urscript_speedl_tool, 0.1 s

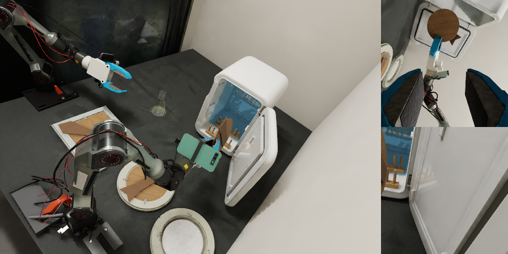R 288 664 607, 64 19 74, 76 -25 -60, 2. L -118 636 824, 89 1 -45, 19 -91 38, 49. Camera 863, 19 69 70, 96 -27 0

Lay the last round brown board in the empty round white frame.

speedl(in_tool([0.037, -0.060, -0.059, -0.23, -0.13, -0.59]), a=5) # right
rq_move(255) # right
speedl(in_tool([0.000, 0.000, 0.000, 0.00, 0.00, 0.00]), a=5) # left
rq_move(174) # left
